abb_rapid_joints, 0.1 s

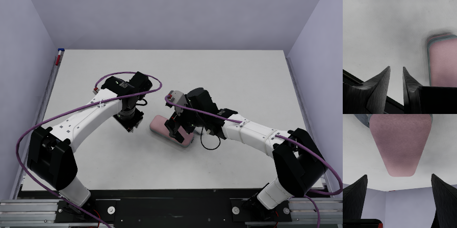R joints 40 90 56 -8 -16 -13, 292 -12 100, 38 65 -66, -86 51 0, 93. L joints -33 93 81 -72 -16 -80, 263 150 131, 23 17 -96, 74 -67 6, 18. Camera -169 25 942, 52 -2 -86, 0 -100 2
T_ROB_R: MoveAbsJ [39.9,90.2,56.0,-8.3,-15.6,-12.7], vmax, fine, tool0;
T_ROB_R: g_MoveTo 92.8;
T_ROB_L: MoveAbsJ [-33.3,93.3,81.0,-72.1,-15.6,-80.3], vmax, fine, tool0;
T_ROB_L: g_MoveTo 17.9;

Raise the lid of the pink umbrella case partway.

T_ROB_R: MoveAbsJ [40.3,90.4,57.6,-6.7,-16.4,-12.0], vmax, fine, tool0;
T_ROB_L: MoveAbsJ [-33.9,95.7,85.8,-77.7,-15.6,-91.7], vmax, fine, tool0;
T_ROB_L: g_MoveTo 17.4;
